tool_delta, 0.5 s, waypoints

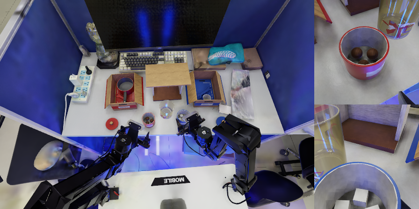R 128 807 315, -47 30 83, 87 1 49, 70. L -98 769 235, 36 54 76, 90 0 -43, 86. Camera 833, -1 90 44, 100 2 0

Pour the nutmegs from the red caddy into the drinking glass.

R523500485501499499486 L513509501502511500500
